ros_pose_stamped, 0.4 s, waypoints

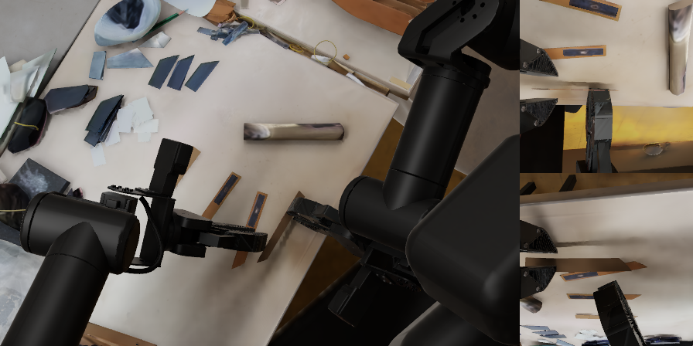R 259 31 30, 64 28 -71, 68 22 70, 16. L 264 113 51, -45 -59 -66, -65 -29 70, 28. Camera 147 192 1205, 16 -13 -98, -62 -79 0
right_pose: {position: {x: 0.2595, y: 0.0307, z: 0.0298}, orientation: {x: 0.534, y: 0.756, z: 0.324, w: 0.195}}
right_gripper: {position: 0.0160}
left_pose: {position: {x: 0.2639, y: 0.1127, z: 0.0508}, orientation: {x: 0.800, y: -0.438, z: -0.062, w: 0.405}}
left_gripper: {position: 0.0278}

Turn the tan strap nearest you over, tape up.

right_pose: {position: {x: 0.2589, y: 0.0300, z: 0.0287}, orientation: {x: 0.536, y: 0.754, z: 0.325, w: 0.196}}
right_gripper: {position: 0.0104}
left_pose: {position: {x: 0.2626, y: 0.1113, z: 0.0494}, orientation: {x: 0.800, y: -0.438, z: -0.063, w: 0.406}}
left_gripper: {position: 0.0267}
